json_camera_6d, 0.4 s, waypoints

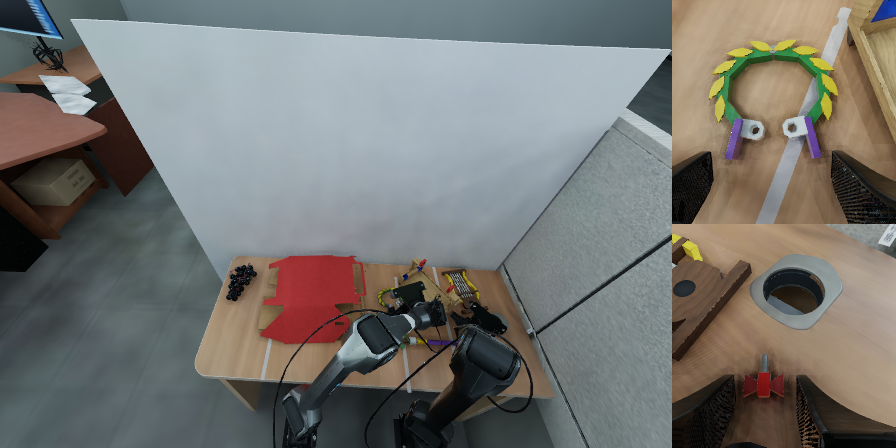R 475 363 926, 52 23 82, 60 58 -55, 40. L 224 303 962, -22 26 94, 94 -20 27, 79. Camera 924, 3 -69 -72
{"right": {"position": [0.475, 0.363, 0.926], "rotation": [0.605, -0.779, -0.166, 0.601, 0.583, -0.547], "gripper": 0.040}, "left": {"position": [0.224, 0.303, 0.962], "rotation": [-0.260, -0.944, 0.203, 0.941, -0.201, 0.272], "gripper": 0.079}}

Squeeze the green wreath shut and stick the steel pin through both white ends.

{"right": {"position": [0.478, 0.365, 0.934], "rotation": [0.598, -0.787, -0.152, 0.622, 0.575, -0.532], "gripper": 0.040}, "left": {"position": [0.223, 0.304, 0.972], "rotation": [-0.272, -0.940, 0.203, 0.940, -0.215, 0.267], "gripper": 0.078}}
